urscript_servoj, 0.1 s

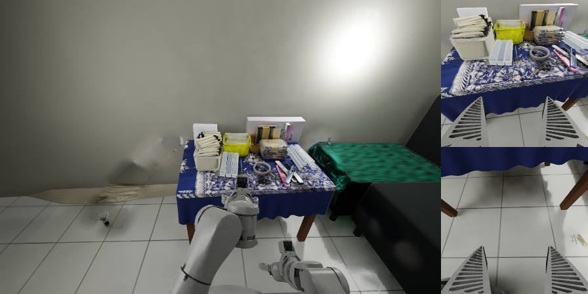R joints -68 1 0 -102 0 -55 1, 416 -217 -218, 49 2 -87, 0 -100 -3, 119. L joints 52 -7 35 -119 -28 64 51, 535 -59 74, 76 -10 -64, -13 -99 0, 119. Base. Camera 41 26 633, 85 -1 -53, -2 -100 0
servoj([-1.1955, 0.0188, 0.0034, -1.7884, -0.0029, -0.9570, 0.0170]) # right
rq_move(2) # right
servoj([0.8994, -0.1251, 0.6038, -2.0701, -0.4859, 1.1213, 0.8922]) # left
rq_move(3) # left
set_base([0.000, 0.000, 0.0000])

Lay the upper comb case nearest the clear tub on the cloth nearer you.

set_base([0.010, 0.002, 0.0000])
